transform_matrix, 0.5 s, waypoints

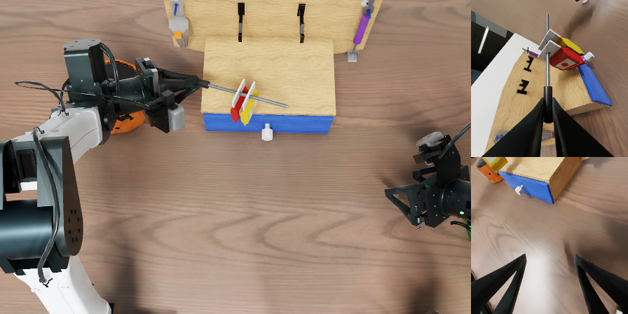R 266 -239 96, 43 54 -72, 53 -80 -28, 70. L 435 126 149, 35 -90 -24, -52 3 -85, 13. Camera 11 34 915, 35 2 -94, 1 -100 -2
right matrix: 0.726 0.532 0.435 0.266 0.264 -0.800 0.539 -0.239 0.635 -0.276 -0.722 0.096; gripper: 0.070
left matrix: -0.777 -0.523 0.352 0.435 -0.427 0.026 -0.904 0.126 0.463 -0.852 -0.244 0.149; gripper: 0.013

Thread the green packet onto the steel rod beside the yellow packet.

right matrix: 0.938 0.232 0.259 0.222 0.208 -0.971 0.118 -0.372 0.279 -0.057 -0.959 0.071
left matrix: -0.776 -0.523 0.352 0.435 -0.427 0.026 -0.904 0.126 0.464 -0.852 -0.244 0.149; gripper: 0.000
